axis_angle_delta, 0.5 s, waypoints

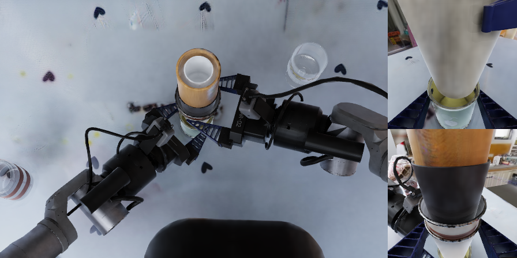R 400 8 174, 26 96 -13, 97 -26 0, 77. L 403 9 66, 69 -69 -21, -71 -71 -1, 72. Camera 127 8 1145, 22 1 -98, 2 -100 0

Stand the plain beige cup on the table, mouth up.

right position: 0.2 0.2 1.0; rotation: 0.92 -0.40 -0.03 0.7; gripper: 6.2
left position: 0.0 0.0 0.0; rotation: -0.49 -0.69 -0.53 0.1; gripper: 5.8
